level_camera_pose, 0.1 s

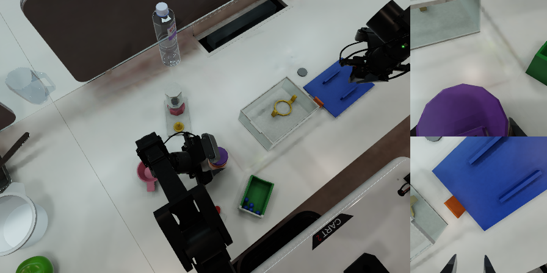R 404 624 409, -9 99 11, 99 9 -4, 21. L 35 735 223, 83 50 25, 29 0 -96, 61. Camera 772, 0 93 37, 100 0 0
R601656352491599511599509496021 L509684306583550525529500404061

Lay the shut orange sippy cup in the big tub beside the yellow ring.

R601656352491599511599509496020 L509684306583550526529501404038
